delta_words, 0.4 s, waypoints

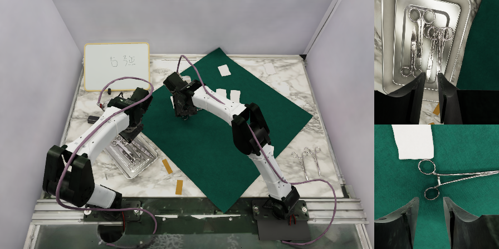R -1 909 573, -6 90 44, 99 -2 16, 38. L -208 836 423, -38 89 27, 59 1 80, 22. Camera 946, 1 87 49, 100 -1 0

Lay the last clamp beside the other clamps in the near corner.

R down 23 away 2 tipaway 0 open 1 L right 0 tipaway 0 close 1
